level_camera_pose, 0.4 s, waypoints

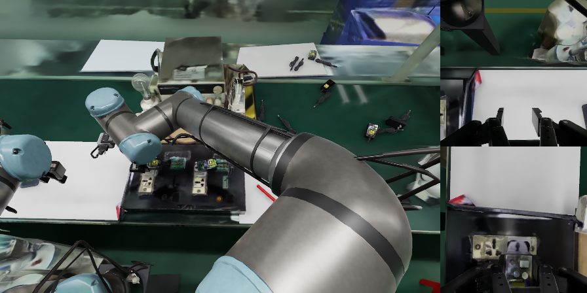R -259 635 320, 0 100 0, 1 0 100, 42. L -487 548 228, -1 100 0, -100 -1 3, 46. Camera 755, 0 85 53, 100 0 0
R435659330500600500501500600042 L378637307499600500400499503046

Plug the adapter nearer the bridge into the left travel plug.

R435659330499600501501499600001 L378637307499600500400500503045
